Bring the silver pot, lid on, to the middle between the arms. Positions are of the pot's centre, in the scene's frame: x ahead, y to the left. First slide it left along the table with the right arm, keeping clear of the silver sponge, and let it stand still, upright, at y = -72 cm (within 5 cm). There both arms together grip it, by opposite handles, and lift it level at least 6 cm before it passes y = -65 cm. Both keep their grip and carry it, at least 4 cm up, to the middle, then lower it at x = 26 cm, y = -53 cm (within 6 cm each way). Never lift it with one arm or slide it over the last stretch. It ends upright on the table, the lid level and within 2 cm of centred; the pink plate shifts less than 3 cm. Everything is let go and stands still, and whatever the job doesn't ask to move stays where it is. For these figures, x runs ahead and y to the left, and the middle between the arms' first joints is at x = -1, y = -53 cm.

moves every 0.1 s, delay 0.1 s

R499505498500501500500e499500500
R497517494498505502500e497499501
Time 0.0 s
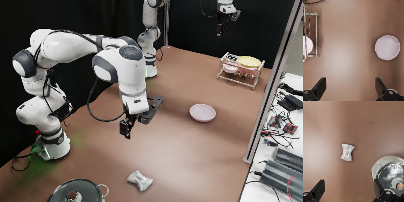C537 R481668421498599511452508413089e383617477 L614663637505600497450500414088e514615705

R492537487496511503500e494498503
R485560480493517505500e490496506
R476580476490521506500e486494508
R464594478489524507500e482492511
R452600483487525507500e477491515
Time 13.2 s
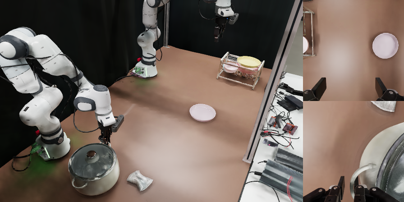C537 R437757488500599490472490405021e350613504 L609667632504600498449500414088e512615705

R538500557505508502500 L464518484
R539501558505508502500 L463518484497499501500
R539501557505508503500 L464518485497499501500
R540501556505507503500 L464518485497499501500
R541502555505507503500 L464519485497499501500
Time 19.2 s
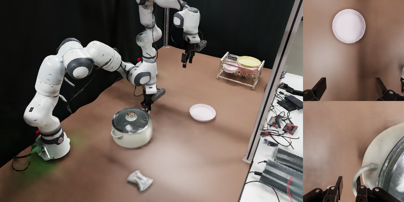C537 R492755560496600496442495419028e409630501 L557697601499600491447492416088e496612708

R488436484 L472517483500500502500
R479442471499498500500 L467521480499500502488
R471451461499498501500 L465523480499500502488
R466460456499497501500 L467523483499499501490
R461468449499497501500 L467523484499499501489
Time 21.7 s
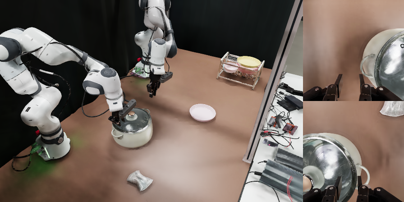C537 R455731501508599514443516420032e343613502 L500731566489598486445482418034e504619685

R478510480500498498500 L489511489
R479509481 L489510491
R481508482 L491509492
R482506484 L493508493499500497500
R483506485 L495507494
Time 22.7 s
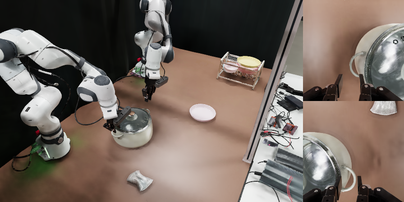C537 R450736494508599515443517420032e340614501 L493736560487598485445481418034e506623679

R488501492 L501503499500500497500
R489500493 L501503500500500496500
R489500493 L501502500500500496500
R490499494 L501503500500500496500
R492499496 L501502500
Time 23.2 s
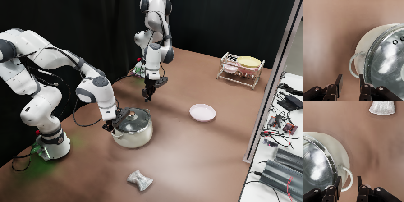C537 R448736492509599515444517419032e339614502 L493736560488598485445481418034e506623679

R495499499 L501502500
R498500501 L503501501
L503501501
L502501501
hold
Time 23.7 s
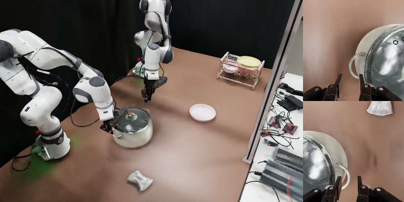C537 R446736491510598514445517419032e336615503 L493736560490598485445483418034e505623678

hold
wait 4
R500502502 L501503500500501500500
R499503504 L502505500
R499504506 L503508499500502500500
R498505507500501500500 L504510499500503500500
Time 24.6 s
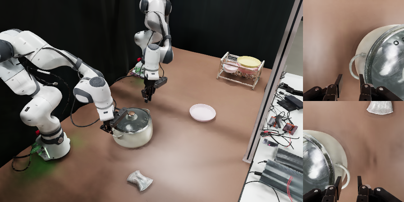C537 R446737492510599514444517419032e336615503 L493737560491598485445483418034e505623678

R497506507 L504511498500504500500
R496506507500502499500 L504511498500504500500
R496507507 L504510498500504501500
R497506506 L504507498500504501500
R498506506499503498500 L503507497500504501500
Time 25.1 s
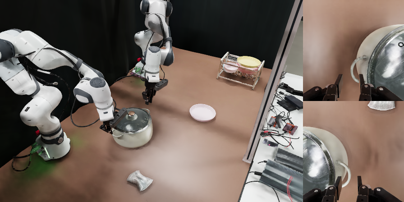C537 R445738494508598515444517419032e337615504 L494741560490599486443483419034e507624676

R499507505499503498500 L502507497500504500500
R500508506499503498500 L501508496500504500500
R500510506499503498500 L501509496500504500500
R500510506499503498500 L500510496500504501500
R500511506499504499500 L500510495500504501500
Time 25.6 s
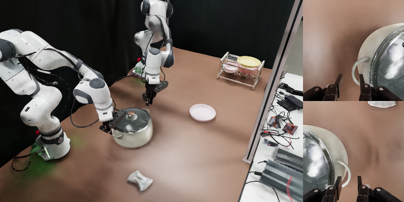C537 R444740495509598515443517420032e337615504 L495744560490599486442483421034e507625675

R500511506499504499500 L500510495500505501500
R501509505499503499500 L501507495499504500500
R501509505499503498500 L500507494499504500500
R502509504499503498500e505499502 L500507494499503500500
R502510505499503498500e506499502 L500508495500503500500
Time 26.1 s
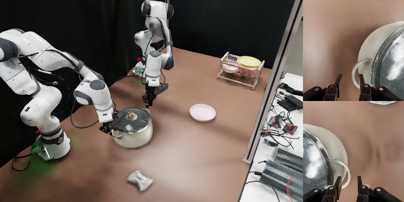C537 R444743496509598515442517421032e339614503 L495747559490599486440483422034e508627673

R501511503499503499500 L500509495500503501500
R501511501499503499500 L500510495500503501500
R501511499499503499500 L500510494500503501500
R502512499498503499500 L500510494500503500500
R502510499498503498500 L500507494500503500500
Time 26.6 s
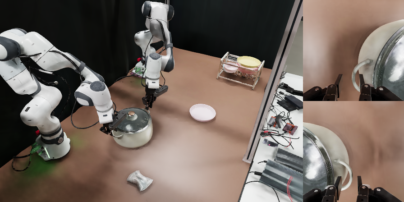C537 R444746498509598515440518422032e341614504 L494751559489599487439483423034e509628671

R502510500498503498500 L499507494
R502510500499503499500 L500507494
R501510500 L500508494
R502510500 L500509494
R502511501 L500510494
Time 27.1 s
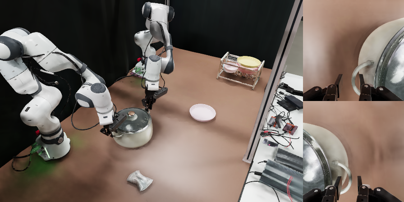C537 R444749498509598515440517422032e344613503 L494754559490599487438483423034e510630670

R502511501 L499510494
R502511502 L499510494
R502509502 L500508494
R502510503 L500504494
R502510503 L501502494
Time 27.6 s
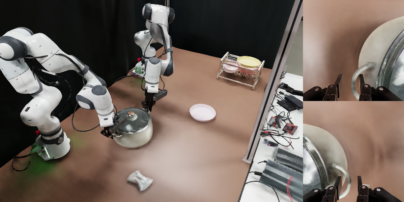C537 R444752498509599515439517423032e348613502 L493757558489599487437483424034e510631668

R502511503 L501500495
R502512503 L501499495
R502513503 L501499496
R502513503e515499500 L501499496
R502511503e512499501 L501500498
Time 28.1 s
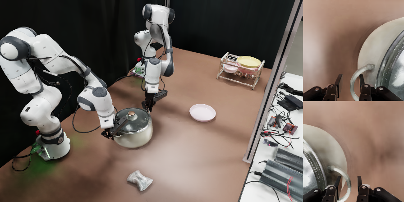C537 R445755498509599515438517424032e352612501 L493757557489598487437483424034e510632667

R501507501
R502504498498499498500
R502502497498499498500
R502501497499499498500
R502501497
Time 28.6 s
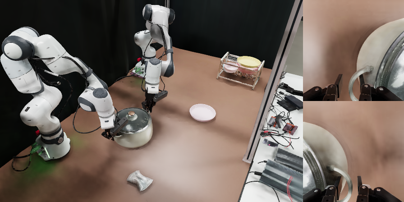C537 R445757499509599515438517423032e355612502 L494758556489598486437482424034e511632667

R501501497
R500501498
R499501499
hold
hold
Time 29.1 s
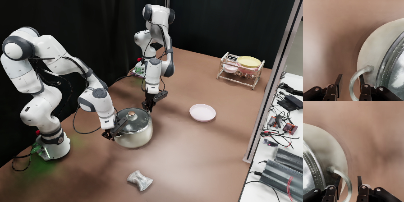C537 R445757499510598514439517423032e356612501 L494758557489599487437483424034e511632667

hold
hold
R500499500500500500468 L500499500500500500466
R500499500500500500468 L500499500500500500466
R500499500500500500472 L500499501500500500469
R500499500500500500481 L500500501500500500479
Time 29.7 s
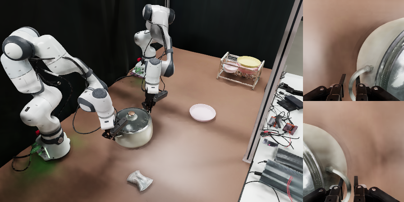C537 R445757499510598514439517423016e355612501 L493757556489599487437483424017e511632667

R499500499500500500488 L502501502500499500486
R499500499500500500488 L502501502500499500486
R499500499500501500488 L502501502500499500486
L502501502
L502501502
L502501502
L502501502
R499499499 L502500502
R499497499 L502498502
R499494499 L502495502
R499491499 L502492502
R499486499 L502487502
R499481499 L502482502
R499473499 L502474502
R499464498 L502465502
R501454497 L503454502
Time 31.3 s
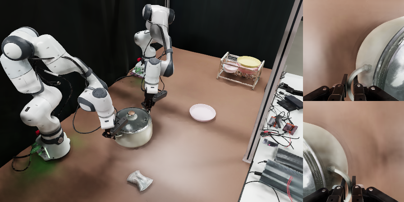C537 R445756499510598515439518423013e353612502 L493757556489599487436483425014e510632667

R502446496 L503444502
R502440496 L503437501
R502436495498501498490 L503434501
R501439495497501499490 L502438500
R500443494497501499490e452519524 L501443500
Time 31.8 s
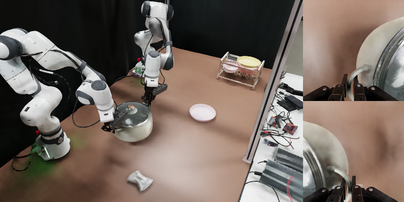C537 R445743500510598516440519422012e341614505 L493744557490599488436484425014e508628672

R500457494497502499490 L500456500
R499469494497502500490 L500468499
R500478494497502500490 L500477499
R500482494497502501490 L500481500
R501483494497502501490 L501482500
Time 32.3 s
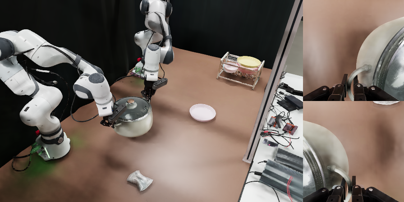C537 R445735500511598517440520422012e332617508 L493736557491599487436484425014e506625676

R501483494497502501490 L501482500
R501483494497502501490 L501482500
R501483494497502501490 L501482499
R502483497497502500490 L502482503
R503483500497502500490 L504482506
R506483509497502500490 L507482515
R509483517497502500490 L510482523
R514483530497502500490 L514481536
R518484540 L518481547
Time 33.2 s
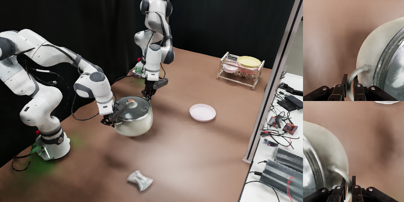C537 R445735503511598515440519422012e332617509 L494736559489599488436484425014e506624678

R519485539 L518482546
R521486542 L519483549498498499490
R523488543 L521484551498497499490
R522489538 L520485546498498499490
R523492541 L521486548498498498490
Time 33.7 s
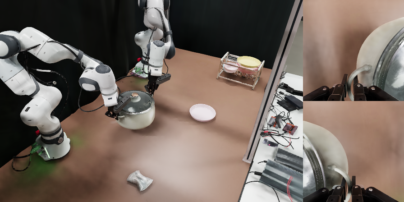C537 R449734517510599514440517421012e335616509 L498735573487599489436483425014e502618688

R523493542 L522488549497498498490
R520494537 L519488543497498498490
R520499538 L520493544497498498490
R521503539 L521497545497498497490
R518502531500503500490 L518496536497499498490
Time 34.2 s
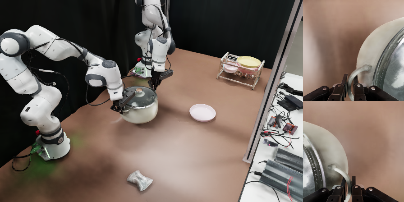C537 R454735531510598514441517421012e344614509 L503737588487599489437483425014e496614698

R518510527500503500490 L518505532497499498490
R517517524499503500490 L518512529497499498490
R516526517499503500490 L516521522497499498490
R513530511499503500490 L514525516497499498490
R511525505499503501490 L511520510497499498490
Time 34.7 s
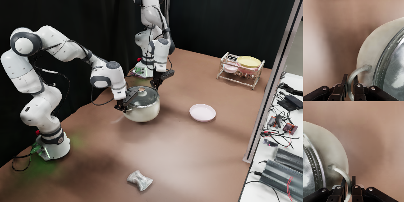C537 R458743542511598515441519421012e355613508 L506745599488599489437484424014e494613702

R509522500499504501490 L510518504497499499490
R507518497498504501490 L509514500
R506514496498504501490 L509509499
R505511496498504500490 L509506498
R505509496499504500490 L509503497498500498490
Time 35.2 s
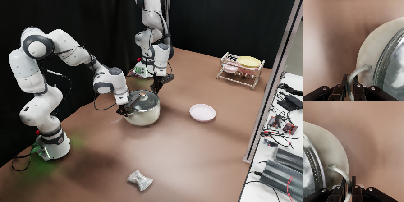C537 R459753543510598515442518421012e368613505 L506754601487598489438483424014e497614697

R505504496499505500490 L510499497498501498490
R504502495498505500490 L510497497498501497490
R504501495498505500490 L510496496497501497490
R503501496498504500490 L509497497498500497490
R503501496498504500490 L508498497498500498490
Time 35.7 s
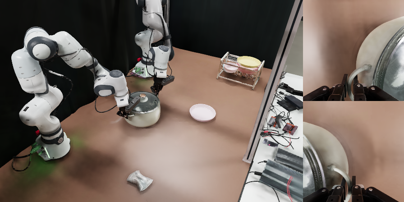C537 R460756543510598515441518421012e372613504 L507757601487598488437483424014e499615695

R502502497498504500490 L508498498
R502502497499504500490 L507499498
R501502498499504500490 L507499498
R501502498499503500490 L507500499
R500502498499503501490 L507500499
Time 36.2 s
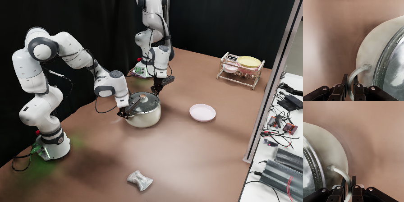C537 R460756543511598515441518421012e374613503 L507757601487598488437482424014e499615695

R500502498499503501490 L507501499
R500502498499503501490 L507501499
R500503499499503501490 L507502499
R500503499499503501490 L507502499
R500503499499503501490 L506503499
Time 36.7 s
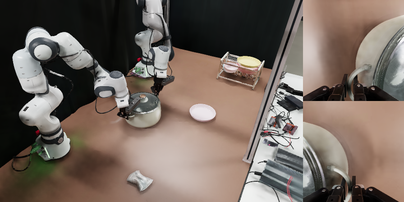C537 R460757543511598515441519421012e374614503 L507757601488598487437482424014e499615695

R499503499499503501490 L506503499
R499503499499503501490 L506503499
R499503499499503501490 L506503499
R499503499499503501490 L506503499
R499503499499503501490 L506503499
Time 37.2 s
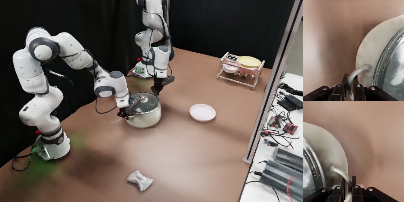C537 R460757542511598514441518421012e374614503 L507757600488598487437482424014e499615695

R499503499 L506503499
R499503499 L506503499
R499503499 L506503500
R499503499 L506503500
R499503499 L505503500
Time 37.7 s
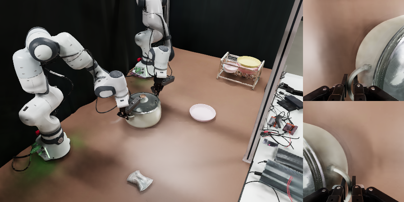C537 R460757542511598514440518422012e374614503 L507757600488598487437482424014e499615695

R499503499 L505503500
R499503499500502501514 L505503500499499499514
R499502499500502501514 L505502500499499499513
R499501499500502501516 L505501500499499499515
R500499503500500500509 L503499498499500499507
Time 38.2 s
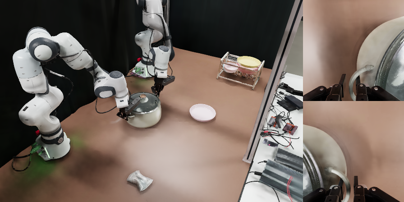C537 R460758541511599513438517423023e374614503 L508758601488598487438483424024e499615695

R499491505 L501491498
R498484504 L500484499
R497470502 L502470501
R495456500 L503456503
R494444498499496500517 L503445505500501500516
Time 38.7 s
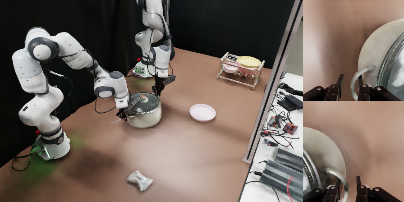C537 R460756541511598514436518425028e372613504 L510756601489599487438483423028e498615697

R492437497499496499517 L503438505499502500516
R491435497499496499540 L501437505499502500540
R490436501500495498540 L497439504498503501540
R490445505501495499540 L492448502499503502540
R490453508502495499532 L490455501499503503538
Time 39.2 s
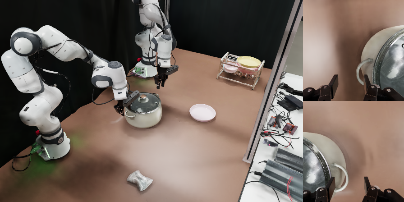C537 R459739536511599511435516425061e353613509 L514738604492599488439485422055e489612709

R491467510502494499523 L488469498499503503528
R492478512503494500515 L487480496498504503519
R493485514503494500506 L486488495498504504509
R494489514503494501500 L486491495499504504500
R494490514503495501500 L486492495499503504500
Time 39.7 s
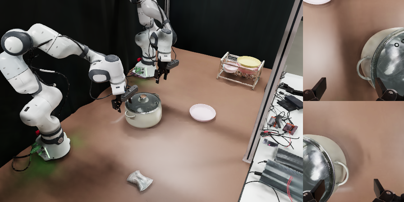C537 R459731535512599510435516425089e344615511 L515731605493599487439485422088e484612715

R494490514503495501500 L486492495499503504500
R496490513503495500500 L488492494499503503500
R498492509502497500500 L491493495499502502500
R499495505 L494496496
R500498501 L497498498
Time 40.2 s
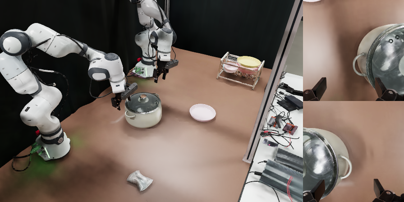C537 R457729538511598514439517423089e343615511 L512729604489598486437483424088e484612715

L499501500
R501502499
R501502499
R500502499
R500502500
R500502500
R500502500
R500502500
R500502500
R500502500
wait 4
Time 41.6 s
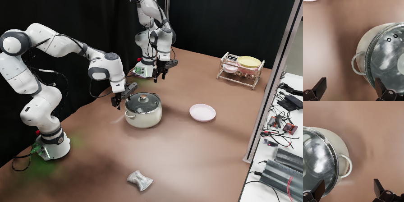C537 R457729539510598514439517423089e343615511 L512729604489598487437482424088e484612715

hold
hold
hold
hold
hold
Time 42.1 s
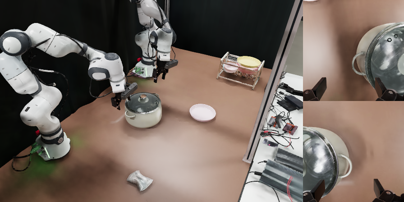C537 R457729539510598514439517423089e343615511 L512729604489598487437482424088e484612715

hold
hold
hold
hold
hold
